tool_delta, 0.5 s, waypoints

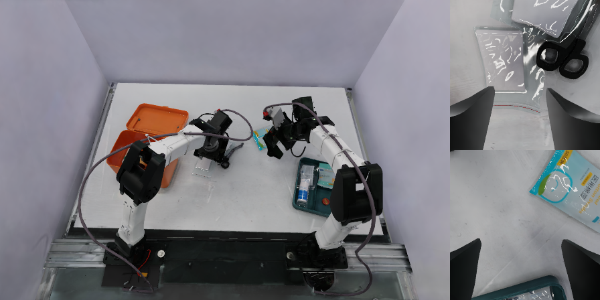R 188 858 538, -52 78 35, 57 1 82, 85. L -59 927 518, 2 94 34, 96 8 -28, 56. Camera 978, 0 86 51, 100 0 0

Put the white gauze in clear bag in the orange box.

R500500500500500500501 L485503522500498500499
